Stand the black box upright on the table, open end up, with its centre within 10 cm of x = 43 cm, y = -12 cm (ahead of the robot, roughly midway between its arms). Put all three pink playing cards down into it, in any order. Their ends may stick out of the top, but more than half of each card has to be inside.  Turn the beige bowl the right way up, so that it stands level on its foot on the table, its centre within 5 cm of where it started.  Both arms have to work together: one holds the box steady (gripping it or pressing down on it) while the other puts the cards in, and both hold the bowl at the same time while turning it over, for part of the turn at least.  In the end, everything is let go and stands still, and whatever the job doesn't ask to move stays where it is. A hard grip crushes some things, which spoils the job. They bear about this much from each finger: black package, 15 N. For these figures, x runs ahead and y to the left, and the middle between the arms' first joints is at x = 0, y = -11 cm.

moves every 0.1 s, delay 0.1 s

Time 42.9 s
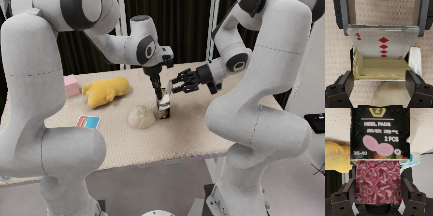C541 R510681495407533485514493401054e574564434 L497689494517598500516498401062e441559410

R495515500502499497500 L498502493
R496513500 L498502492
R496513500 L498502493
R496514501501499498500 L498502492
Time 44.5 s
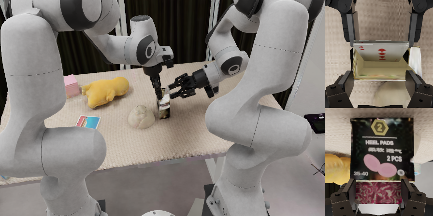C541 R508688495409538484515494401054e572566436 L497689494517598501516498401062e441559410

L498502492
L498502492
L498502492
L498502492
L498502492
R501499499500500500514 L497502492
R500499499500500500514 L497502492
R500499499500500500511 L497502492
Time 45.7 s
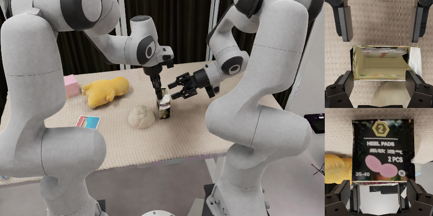C541 R509688495409538485514494401068e572566437 L498689494517598501516498401062e441559410

R498498499 L497502492
R498499499 L497502492
L497502492
L497502492
L497502492
L497502492
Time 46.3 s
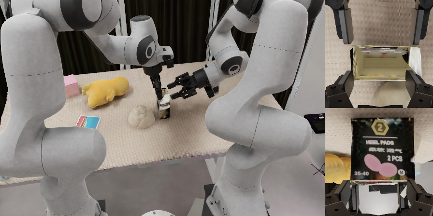C541 R508688495409538484515494401068e572566436 L498689494517598501516498401062e441559410

R510490501 L497502492
R519482503 L497502492
R528473505 L497502492
R535469505 L497502492
R538468503 L497494492
R539469501498498498500 L497487492
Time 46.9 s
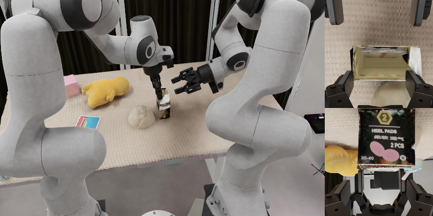C541 R514681497408536486513496401068e573563433 L498689494517598501516498401062e441559410

R531471498499499504500 L497472492
R524474495501499510500 L497457492
R519478493502499515500 L486451484500506503500
R517481493504500517500 L476450475500512506500
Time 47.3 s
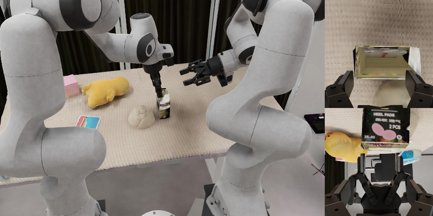C541 R521671498406530487513499401068e575561429 L497686494517599502515499401062e441558408

R513488496503500514500 L475461473499512506500
R511489499504501515500 L469475466499514508500
R510489500504501516500 L468487463499515508500
R509490501504501515500 L471494464499513508500
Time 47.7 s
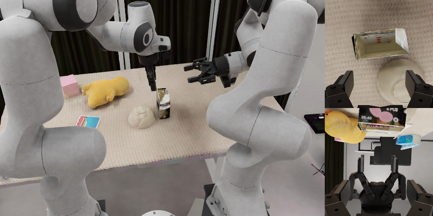C541 R524666496402517488513505401068e579562429 L492676491512599501502501400062e441553400

R509493502503502513500 L473499467499511508500
R508495502502501511500 L475501472500510507500
R507496502502501509500 L478502476500509507500
R506497502501501508500 L480502480500507506500
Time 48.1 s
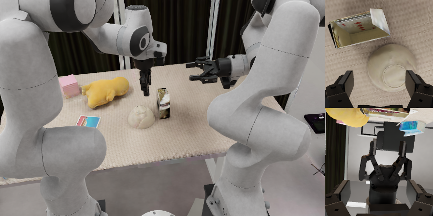C541 R526662495401505490511510401068e582564430 L485679485506600499489500401062e441551396

R506498502501501507500 L482500483501505505500
R506499502501500506500 L484499485501504504500
R506500502501500506500 L484498486501504504500
R506500502501500505500 L484498487502504504500
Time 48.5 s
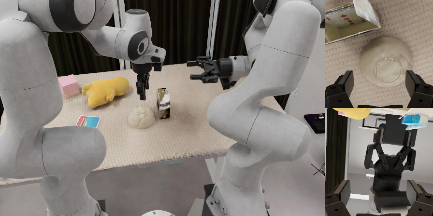C541 R527660495400500490510513401068e583565431 L483681482503600498484499401062e441551395

R505500502500500505500 L484498487502504504500
R505501502500500504500 L486497488502503503500
R504501502500500503500 L488495489501502503500
R504502502 L489493491
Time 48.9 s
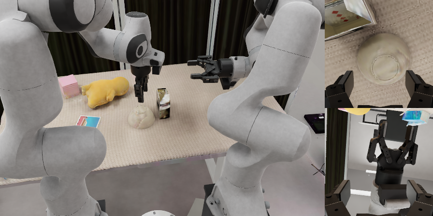C541 R527660496401498490510514401068e584565431 L482683481502600499481499402062e441551395

R504502502 L490492492
R504503502 L490492493
R504503501 L490492492
R503503501 L491492493
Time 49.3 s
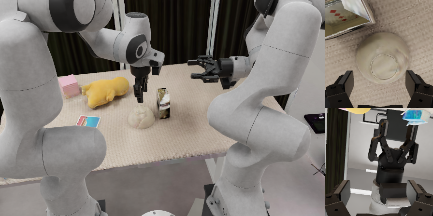C541 R527660496401497490509514401068e584566431 L481682481501600499481499402062e441551394

R502503500 L493494494
R501502500 L496496495
L499499497
hold
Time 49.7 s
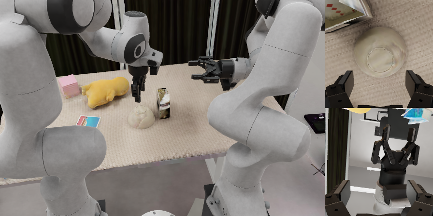C541 R528660496401496491509514401068e586567432 L479680479499600501481501402062e441550391

L502502500
L502502501
L502502501
L503501502
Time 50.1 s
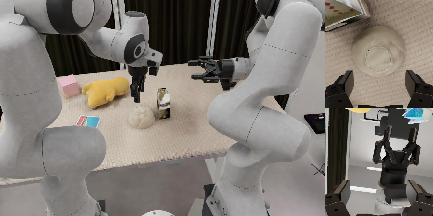C541 R528660496401495491509514401068e586567432 L478680479499600500480500402062e441549390

L503501502
L503501502
L503501502
L503501502
L503501502
L503501502
L502501501
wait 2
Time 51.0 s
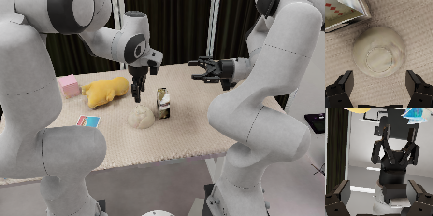C541 R528661496401496490509514401068e586567432 L479681479499600500481500402062e441550391

hold
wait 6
L500512500
L500523500
L501529500
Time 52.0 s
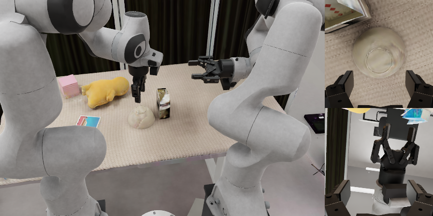C541 R528660496401496490509514401068e585567432 L479682479500600499480499402062e441550393

L500532502
L499531503
L498527503
L498522503503499501500
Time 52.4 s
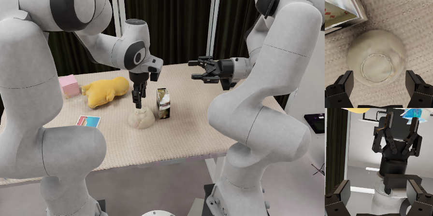C541 R528660496401496490509514401068e585567432 L479690478500600497480497402062e440552398

L499517503503499501500
L500515503503499501500
L500513503503499501500
L499513503503499501500
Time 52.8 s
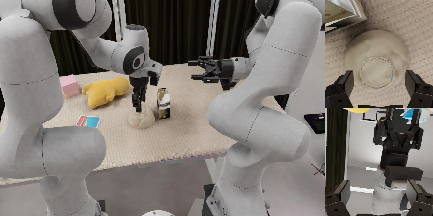C541 R528660496401496490509514401068e585567432 L479693478501600497480497402062e440554401

L499512503503499501500
L499512504503499501500
L499509504503499501500
L500507503503499501500
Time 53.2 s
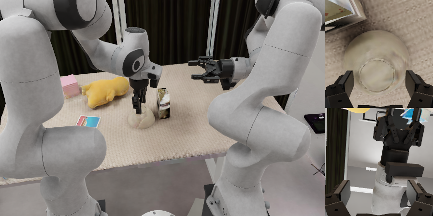C541 R528660496401496490510514401068e585567432 L479696478501600497480497402062e440555403

L500505504504499501500
L500504504504499501500
L499504503503499502500
L499504503503499502500
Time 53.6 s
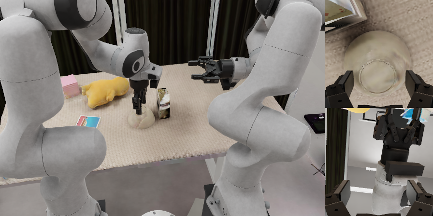C541 R528660496401496490510514401068e585567432 L479696479501600498480498402062e440555403

L500504501
L500503500
hold
hold
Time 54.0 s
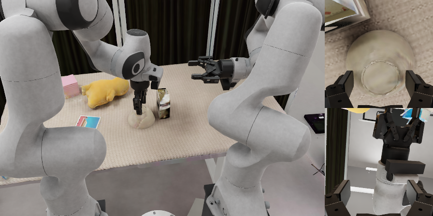C541 R528660496401496490509514401068e585567432 L480697479500600500481500402062e440555404

hold
hold
hold
hold
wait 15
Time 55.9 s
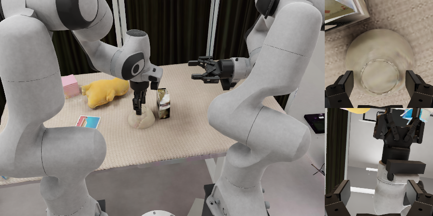C541 R528660496401496490509514401068e585567432 L479697479499600500481500402062e440555404

hold
R500500500500501501472 L500500500500500500473
R500500500500501501472 L500500500500500500473
R500500500500501501476 L500500500500500500476
R500499501500500500486 L500500500500500500485
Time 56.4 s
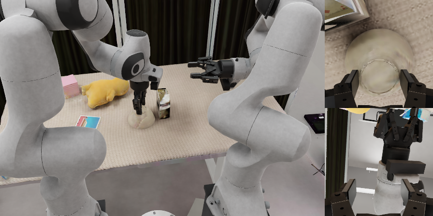C541 R528661496401496490509513401044e586567432 L479697479499600500481500402045e440555404

L500500500500500499490
L501500501500500499490
L501500501500500499490
hold
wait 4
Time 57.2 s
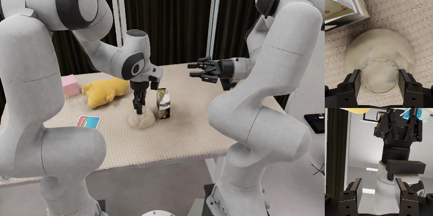C541 R528660496401496490509514401040e585567432 L479697479499600500481500402045e440555404

hold
hold
L501496499
L501491499
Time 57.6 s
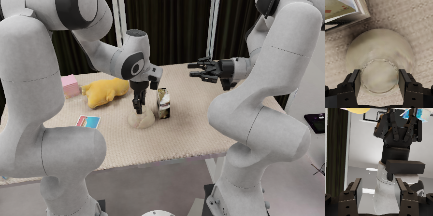C541 R528660496401496490509514401040e585567432 L479697479500600500481500402045e440555403

L500476499499500498490
L498462499499500496490
L496453499499501496490
L493446498498501495490
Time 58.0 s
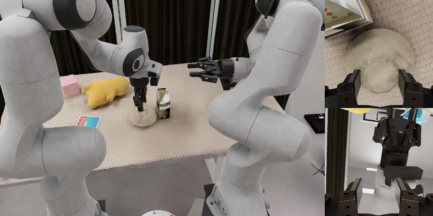C541 R528660496401496490509514401040e585567432 L480690480505600500482501402045e440553399

L493444496498501494490
L494446495497501493490
L495446495497501488490
L497446496496501483490
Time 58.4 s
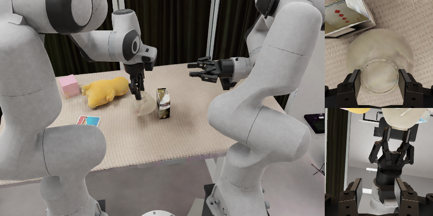C541 R528660496401496490509514401040e585567432 L479675480514599498482501402045e441549388

L498460498496501486490
L498465500496501484490
L500469500495502481490
L502471501494502476490
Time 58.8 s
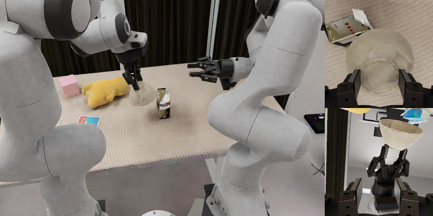C541 R528660496401496490509514401040e585567432 L478666480528596496482501402045e441547381

L501471502494502474490
R487504499502501507500 L501473504494501474490
R473507497504502513500 L502474504494501473490
R459509494505501517500 L504476504494502474490
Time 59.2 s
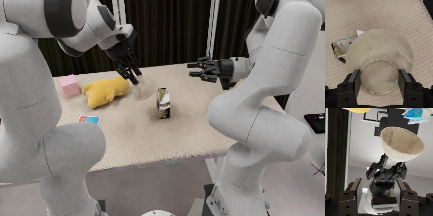C541 R526660497401494491508514401040e585568434 L478658480553584491482501402045e439547381

R454510491505501517500 L505480505495502476490
R457509491505501516500 L505484506495502480490
R473506494504501511500 L505489506496502486490
R479502495503501508500 L505493506497502491490
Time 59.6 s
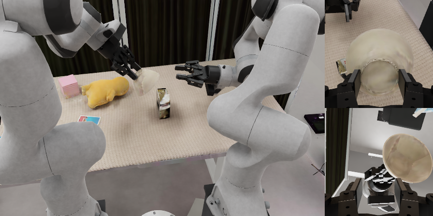C541 R514663495402482491506518402040e585572438 L478653480567573489483501402045e437547383

R484500497503501505500 L505495505498502495490
R484498498503501503500 L505495504498502496490
R484499497503501503500 L504495503498502497490
R484501496503501502500 L504495503498502497490
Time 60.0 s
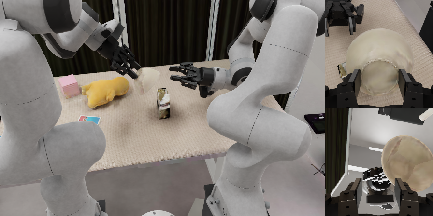C541 R509663495403479491505518402040e585574441 L478653480570570488482501402045e436547384

R486502495503501501500 L503497504498501497490
R487504495502502501500 L502499503
R487504496502502501500 L501500502
R487504496502502501500
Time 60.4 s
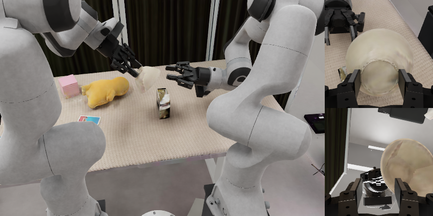C541 R506662495403477490505519402040e584574441 L478652481572568486481500402045e435548386

R490504496503502501500 L502500500
R492504496503501500500 L502500499
R495505496
R497505497
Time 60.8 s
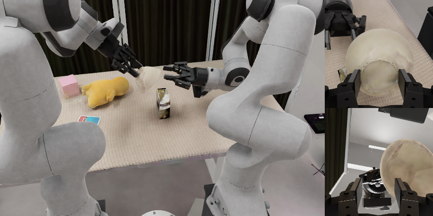C541 R504662494403477491505519402040e583574441 L479652481572568486481500402045e435548387

R497504497
R497504497
R497503497
R498502498
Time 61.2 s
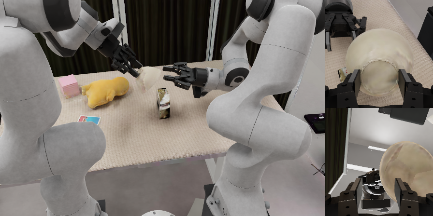C541 R503663494403478491505520402040e583574441 L479652481572568486481500402045e435548387

hold
hold
R502500501
R502499501
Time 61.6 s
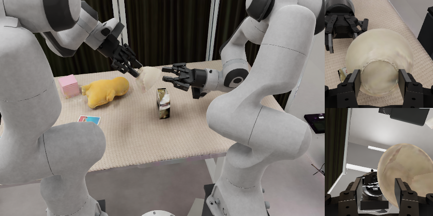C541 R502663493403478491505521402040e583575442 L479652481572568486481500402045e435548387

hold
hold
hold
hold
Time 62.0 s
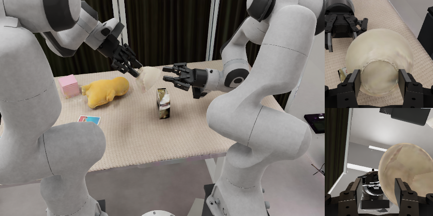C541 R503663494403477491504521402040e583575441 L479652481572568486481500402045e435548387

hold
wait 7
R489498499
R481496498
R475495497
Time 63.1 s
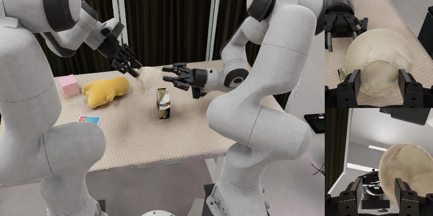C541 R502663494403477491504521402040e583575442 L479652481572568486481500402045e435548386

R474495497
R481497497
R485497498
R488497498
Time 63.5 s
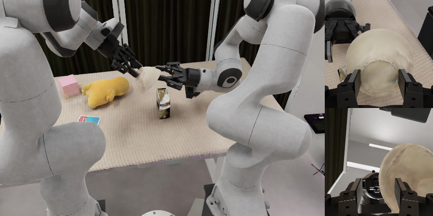C541 R495661493403476491504520402040e581574442 L479652481572568486481500402045e435548386

R489497499
R489497498
R489497498
R489497497
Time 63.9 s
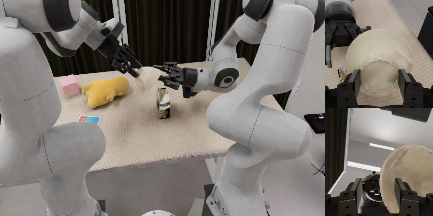C541 R492661493404475491504520402040e580574442 L479652481572568486481500402045e435548386

R489497497
R491497497
R494498498
R496498498
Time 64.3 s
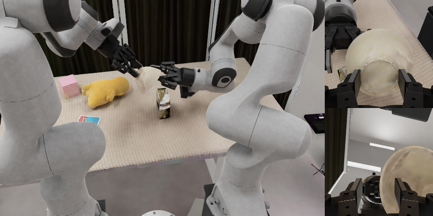C541 R490660493404475491504519402040e579574443 L479652481572568486481500402045e435548386

R498498498
R498498498
R498498498
R498498498
R499498498
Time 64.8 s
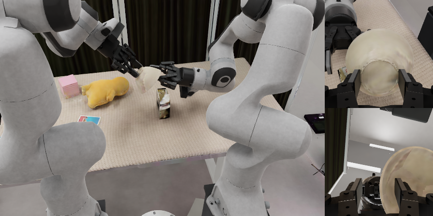C541 R490660493403476491504520402040e579573442 L479652481572568486481500402045e435548386

hold
hold
R502502500
R501502501
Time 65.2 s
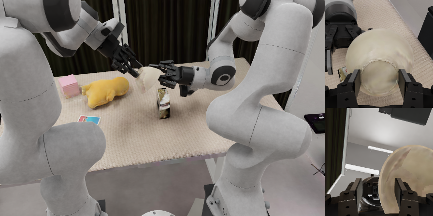C541 R489659492403478491504521402040e578572441 L479652481572568486481500402045e435548386

R501502501
hold
hold
hold
R499500501500500501460
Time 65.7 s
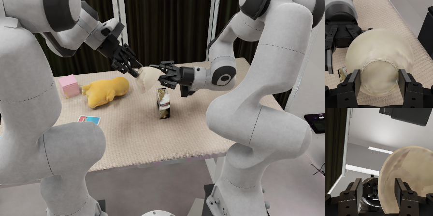C541 R490660492403478491504521402040e577572441 L479652481572568486481500402045e435548386

R499500501500500501460
R500500501500500501464
R500500501499500501473
R500500501499500501484
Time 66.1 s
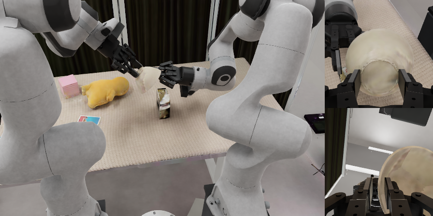C541 R489660492403478491504521402006e577572441 L479652481572568487482500402045e435548386

R500500502500500501494
R501500502500500501494
R501500502500500501494
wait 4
R501499502499500497494 L500500498499501497490
